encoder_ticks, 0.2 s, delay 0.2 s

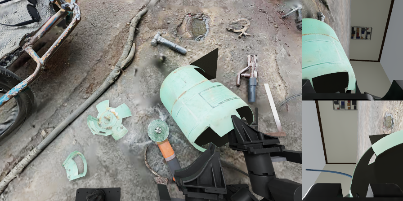R joints 31 51 38 13 27 90, 320 -160 323, 100 7 1, 1 1 -100, 9. L joints -80 90 65 20 -75 -97, 222 -89 317, 99 -10 -2, 3 4 100, 47. Camera 285 95 678, 25 -5 -97, -1 -100 4
2404,2629,2481,2200,2360,3075,9,1134,3076,2791,2278,1198,944,47

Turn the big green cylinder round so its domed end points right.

2408,2605,2460,2209,2372,3080,0,1144,3037,2799,2241,1145,933,48
